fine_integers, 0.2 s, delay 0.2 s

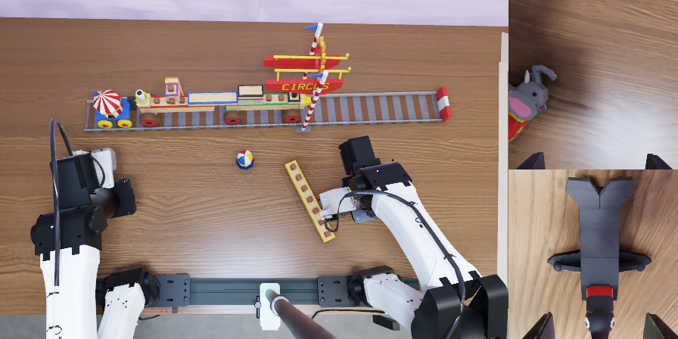R 202 -252 86, 6 -24 -97, 97 24 0, 37. L 205 291 170, 42 6 -90, 19 -98 2, 48. Camera 40 21 912, 28 -2 -96, 0 -100 2
20231,-25224,8616,18062,23105,-2329,3741,20480,29058,17042,-30300,-3004,-6831,4815

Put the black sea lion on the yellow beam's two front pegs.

20458,-25692,6549,18128,23056,-2286,3633,20488,29061,17058,-30298,-3003,-6838,4858
